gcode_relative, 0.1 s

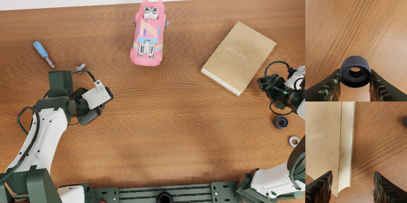R 345 -371 59, 63 20 -75, -49 -65 -58, 61. L 297 213 85, 34 -29 -90, -85 -50 -16, 43. Camera 16 28 886, 33 -1 -94, -5 -100 -1

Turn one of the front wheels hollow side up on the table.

T1 G91 G1 X-11.0 Y-9.0 Z-3.4 A-1.5 B2.6 C-0.2 S62.0
T2 G91 G1 X1.3 Y7.0 Z-3.3 A2.1 B2.1 C-0.7 S32.6
